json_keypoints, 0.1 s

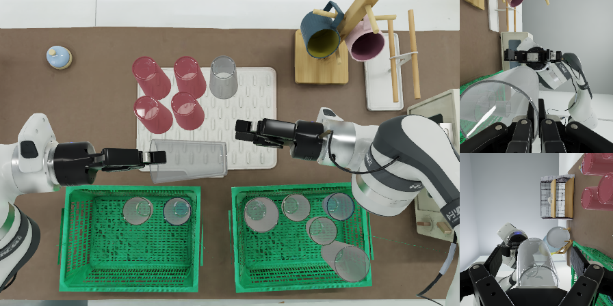R 560 -36 300, 15 99 -4, -1 -4 -100, 87. L 503 101 340, 8 -99 -13, 1 -13 99, 7. Camera 453 -16 879, 11 -2 -99, -1 -100 2
{"right": {"points": [541.6, -154.9, 304.8, 560.8, -34.5, 353.8, 559.4, -38.3, 246.7]}, "left": {"points": [493.0, 220.1, 355.2, 502.9, 99.8, 353.1, 502.5, 103.2, 326.4]}}

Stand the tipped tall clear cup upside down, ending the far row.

{"right": {"points": [522.4, -161.4, 300.5, 543.9, -43.5, 354.5, 544.0, -43.3, 246.9]}, "left": {"points": [512.8, 216.0, 349.3, 522.7, 95.9, 351.1, 522.7, 97.4, 330.8]}}
